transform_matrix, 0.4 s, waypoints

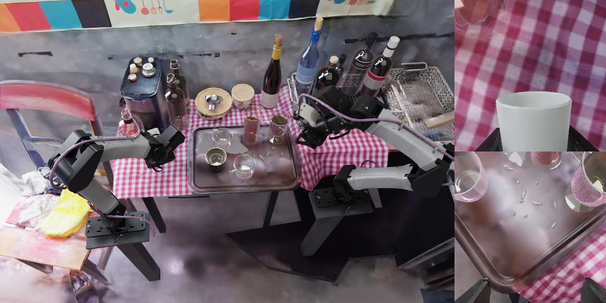R 138 -251 232, 36 39 -85, 75 -66 1, 52. L 234 245 56, 51 13 -85, 28 -96 1, 34. Camera -446 76 1081, 54 -7 -84, -13 -99 0
right matrix: 0.560 0.748 0.356 0.138 0.636 -0.664 0.393 -0.251 0.531 0.006 -0.848 0.232; gripper: 0.052
left matrix: 0.816 0.276 0.508 0.234 0.242 -0.961 0.135 0.245 0.525 0.013 -0.851 0.056; gripper: 0.034

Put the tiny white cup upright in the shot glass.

right matrix: 0.560 0.748 0.357 0.137 0.636 -0.664 0.394 -0.251 0.531 0.006 -0.847 0.232; gripper: 0.051
left matrix: 0.710 -0.044 0.703 0.238 0.014 -0.997 -0.077 0.190 0.704 0.065 -0.707 0.083; gripper: 0.000
